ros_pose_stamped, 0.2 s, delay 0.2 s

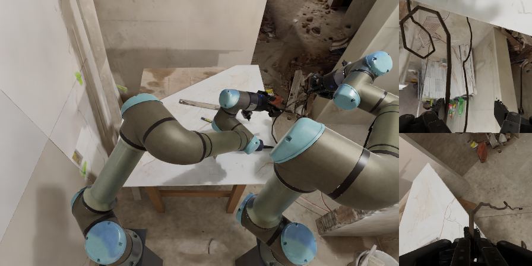R 597 -479 1169, 46 19 -86, -57 -68 -46, 6. L 581 -354 1094, 30 -84 -45, 94 34 0, 71. Camera -122 15 1898, 56 -1 -83, 0 -100 1
right_pose: {position: {x: 0.5966, y: -0.4787, z: 1.1693}, orientation: {x: -0.897, y: 0.357, z: -0.187, w: 0.181}}
right_gripper: {position: 0.0063}
left_pose: {position: {x: 0.5807, y: -0.3539, z: 1.0937}, orientation: {x: 0.489, y: 0.698, z: -0.300, w: 0.428}}
left_gripper: {position: 0.0705}

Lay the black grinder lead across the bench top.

right_pose: {position: {x: 0.5916, y: -0.4675, z: 1.1715}, orientation: {x: -0.962, y: -0.093, z: -0.247, w: 0.074}}
right_gripper: {position: 0.0000}
left_pose: {position: {x: 0.5807, y: -0.3539, z: 1.0937}, orientation: {x: 0.490, y: 0.698, z: -0.301, w: 0.428}}
left_gripper: {position: 0.0702}
